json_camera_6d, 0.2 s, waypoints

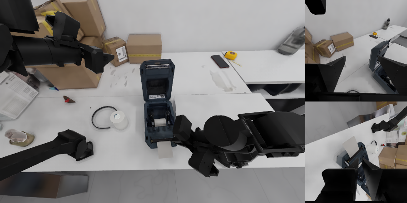R 81 137 369, -66 28 69, -66 -65 -37, 9. L -172 -165 359, 54 -34 77, 81 45 -37, 86. Camera 532, -1 -58 -81
{"right": {"position": [0.081, 0.137, 0.369], "rotation": [-0.352, 0.703, -0.618, -0.659, -0.655, -0.369], "gripper": 0.009}, "left": {"position": [-0.172, -0.165, 0.359], "rotation": [0.222, -0.825, -0.520, 0.811, 0.452, -0.371], "gripper": 0.086}}

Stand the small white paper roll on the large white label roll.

{"right": {"position": [0.080, 0.125, 0.363], "rotation": [-0.351, 0.704, -0.617, -0.659, -0.654, -0.371], "gripper": 0.040}, "left": {"position": [-0.172, -0.165, 0.359], "rotation": [0.222, -0.825, -0.520, 0.811, 0.452, -0.371], "gripper": 0.086}}
